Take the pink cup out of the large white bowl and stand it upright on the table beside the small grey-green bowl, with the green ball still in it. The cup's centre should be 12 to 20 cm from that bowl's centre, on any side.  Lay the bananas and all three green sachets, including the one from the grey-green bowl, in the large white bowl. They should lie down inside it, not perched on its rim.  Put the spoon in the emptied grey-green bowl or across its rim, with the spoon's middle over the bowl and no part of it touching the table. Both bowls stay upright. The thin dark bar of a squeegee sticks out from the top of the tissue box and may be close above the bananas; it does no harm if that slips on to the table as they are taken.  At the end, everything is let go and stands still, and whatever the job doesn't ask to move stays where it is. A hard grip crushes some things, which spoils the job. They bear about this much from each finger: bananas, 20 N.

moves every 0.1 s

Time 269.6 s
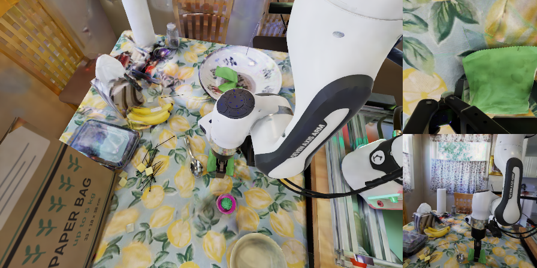C564 R520666302501600500486500401082e564499298

R495507501500499500460
R496507501500499500460
R497507501500499500460
R498497499500499499460
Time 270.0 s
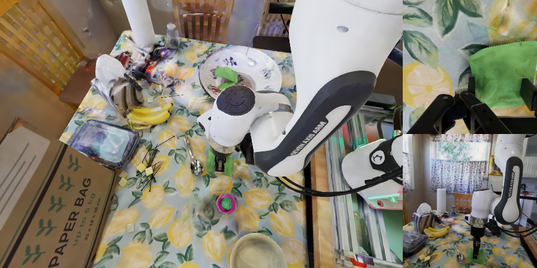C564 R519664303499600501486501401054e566498298

R501488496499499499460
R504470500499499498460
R507454505499499497460
R510451513499499496466
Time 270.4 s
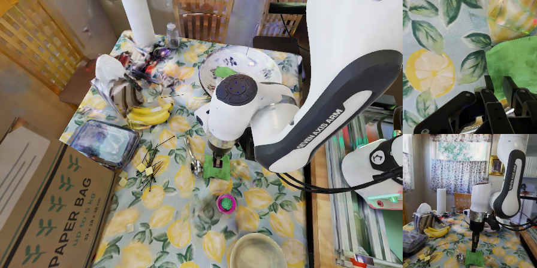C564 R517656304498600501486501401010e571493298

R511453519499499497480
R511467516
R511480510
R510491502499500497500
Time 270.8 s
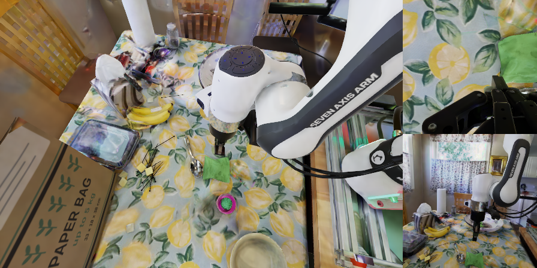C564 R517646309498600501487501401000e580487299

R509497498499500497500
R507498498499500497500
R506498499
R504497501
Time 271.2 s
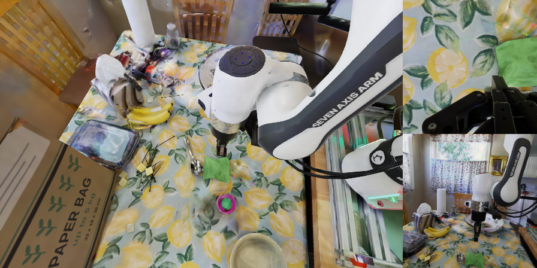C564 R519646308500600500487500401000e581486299

R502497502
R501498502
hold
hold
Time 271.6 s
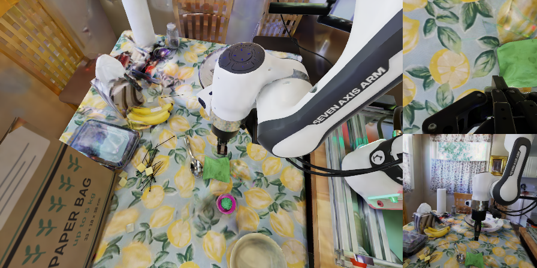C564 R519645309500600500487500401000e582486300

hold
hold
R499507492501499500540
R498513485501499500540
R497518479502498500540
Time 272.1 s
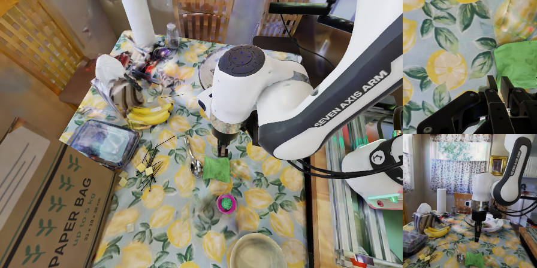C564 R520646306501600500488500401017e581486299

R495523477503499500540
R494521483502499501540
R492522486502500502540
R490521489502500502540
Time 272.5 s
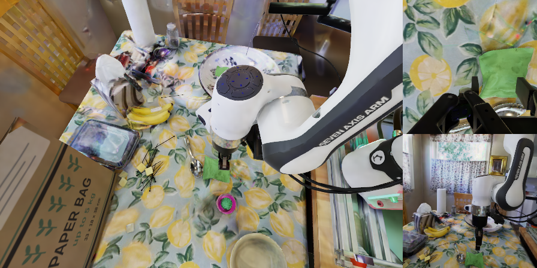C564 R521650300503600501490502401054e578488296

R489521491503500503538
R488518492502500503529
R488517493502500503519
R489516494502501502510
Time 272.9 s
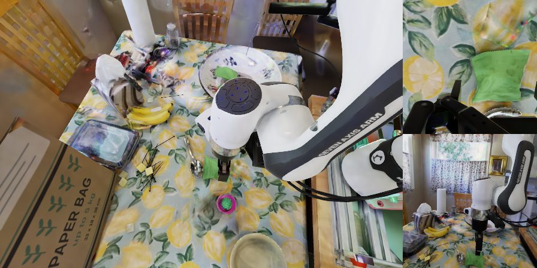C564 R520652298503600502491503400087e575489295

R489516495502501502500
R489516494502500503500
R489516493502500503500
R489515494501500503500
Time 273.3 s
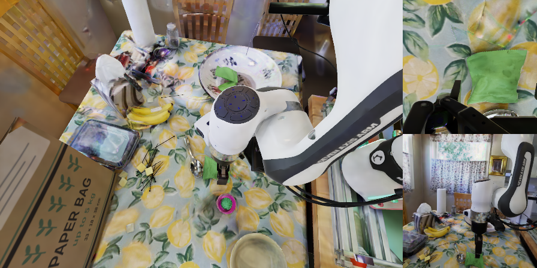C564 R520654295503600503491504400088e573491293

R490514496
R490512499
R490510501501501503500
R490510501501501503500
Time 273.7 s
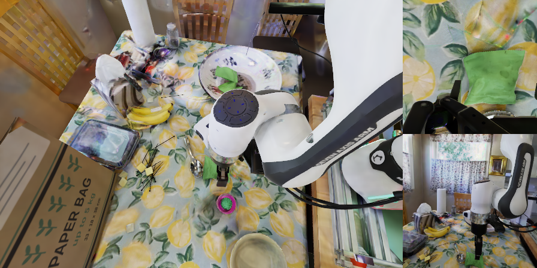C564 R519655295503600503491504400088e572491292

R490509501501501503500
R493509500
R495507499
R497504499
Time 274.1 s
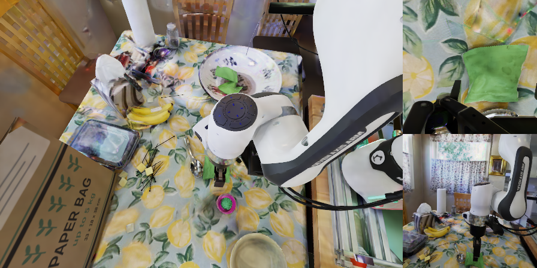C564 R518657295501600504491504401088e569493292

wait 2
R501497501
R501497501
R501498500
R501498500
R501498500
R501498500
R501498500
R501498500
R501502500
R501507501
R501511501
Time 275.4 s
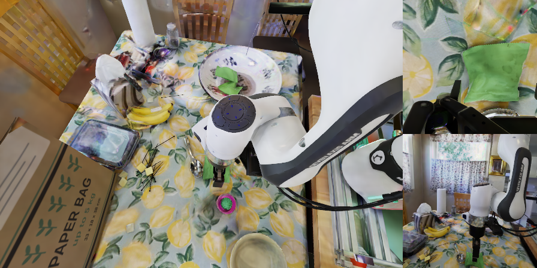C564 R517658295500600504491504401088e568494292

R501515500
R502519499
R501521499
R500518499
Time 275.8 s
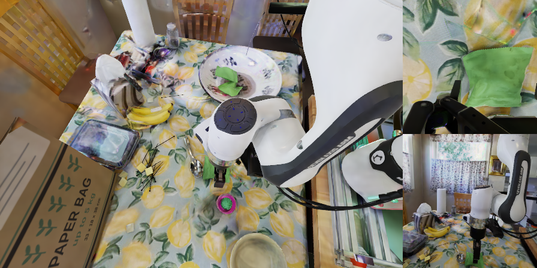C564 R518661295500600504491504401088e567496292

R498517499
R497517500
R496516500
R496517500
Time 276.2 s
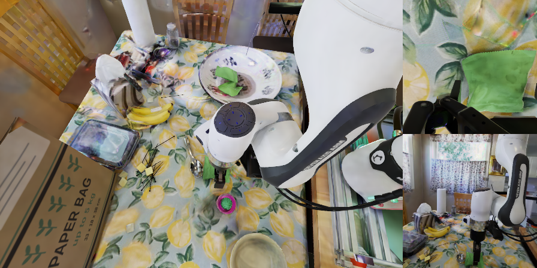C564 R518663295500600504491504401088e565498291

R497517500
R497517500
R497515500
R497512500
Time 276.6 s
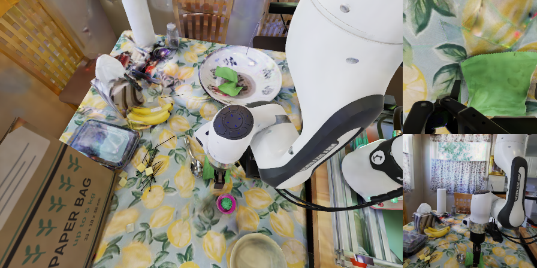C564 R518666295500600504491504401088e563500291

R497510500
R497508500
R497508500
R498507500
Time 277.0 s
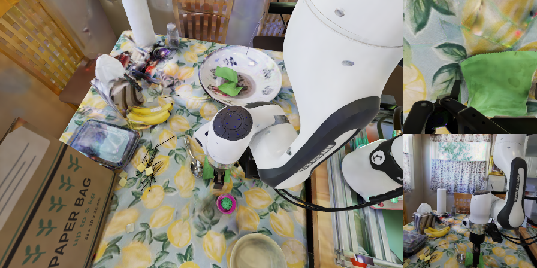C564 R518666295500600504491504401088e562500291

R498507499
R499506499
R499503500
hold
